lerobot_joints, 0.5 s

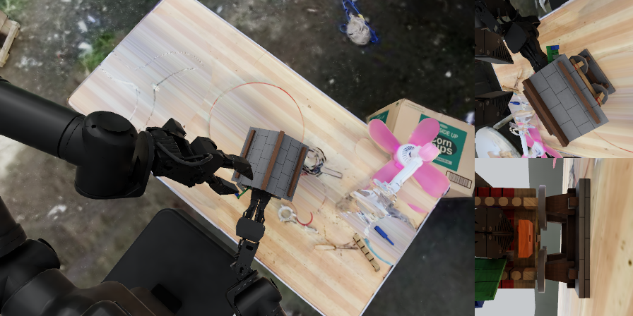R joints -24 -48 74 -119 140 6 55, 454 -28 124, 94 32 -10, -32 95 0, 0. L joints -139 48 -119 -131 -105 -36 24, 399 24 299, 18 -58 -80, 93 -16 32, 41. Camera 342 -12 985, 14 11 -98, 62 -78 0
{"right_j1.pos": -23.6, "right_j2.pos": -47.6, "right_j3.pos": 73.6, "right_j4.pos": -119.0, "right_j5.pos": 140.3, "right_j6.pos": 5.8, "right_j7.pos": 54.7, "right_grip.pos": 0, "left_j1.pos": -138.7, "left_j2.pos": 48.0, "left_j3.pos": -118.5, "left_j4.pos": -130.7, "left_j5.pos": -104.9, "left_j6.pos": -36.4, "left_j7.pos": 23.9, "left_grip.pos": 38}

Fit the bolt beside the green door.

{"right_j1.pos": -24.4, "right_j2.pos": -47.0, "right_j3.pos": 73.1, "right_j4.pos": -118.2, "right_j5.pos": 139.8, "right_j6.pos": 5.4, "right_j7.pos": 54.3, "right_grip.pos": 0, "left_j1.pos": -138.7, "left_j2.pos": 48.0, "left_j3.pos": -118.5, "left_j4.pos": -130.7, "left_j5.pos": -104.9, "left_j6.pos": -36.4, "left_j7.pos": 23.9, "left_grip.pos": 39}
